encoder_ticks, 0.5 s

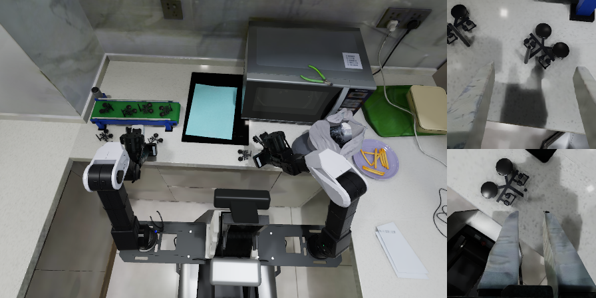R joints 33 113 -47 -15 0 0, 342 -95 84, 53 36 -77, 56 -83 0, 23. L joints 4 113 -24 -48 -2 -2, 369 368 82, 77 5 -63, 7 -100 0, 65. Camera -105 49 970, 46 0 -89, 3 -100 2
2429,3333,1516,1873,2053,2049,23,2097,3333,1780,1502,2022,2024,65

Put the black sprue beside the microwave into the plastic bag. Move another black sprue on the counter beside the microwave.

2440,3343,1514,1866,2052,2056,24,2112,3335,1775,1504,2015,2031,65
